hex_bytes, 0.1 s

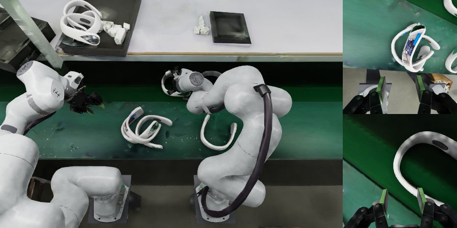R 15 1013 699, -31 85 43, 79 -2 62, 58. L -355 797 434, 34 94 8, 89 -34 31, 58. Camera 1116, 0 89 46, 100 0 0

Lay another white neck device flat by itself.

79083077A80080880739A7E28358508607E279957C
